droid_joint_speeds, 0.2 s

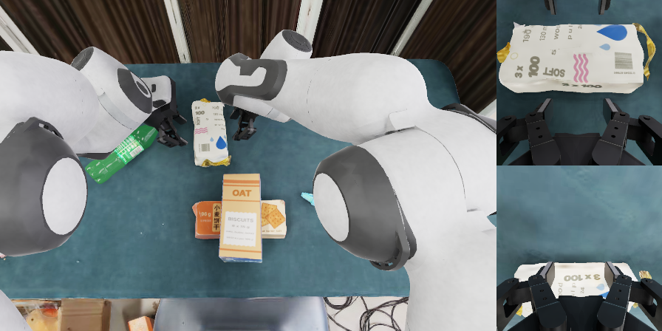R joints 10 40 10 -100 29 141 32, 620 32 52, -5 41 -91, -99 -13 0, 60. L joints 0 30 -1 -116 -42 143 71, 599 180 58, 6 -41 -91, -99 -13 0, 60. Camera 128 -20 857, 42 2 -91, 1 -100 -2

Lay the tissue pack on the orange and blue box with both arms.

[0.03, 0.12, 0.03, 0.05, -0.01, 0.09, 0.02, 0.29, -0.02, 0.12, -0.06, 0.04, -0.04, 0.10, 0.01, 0.29]
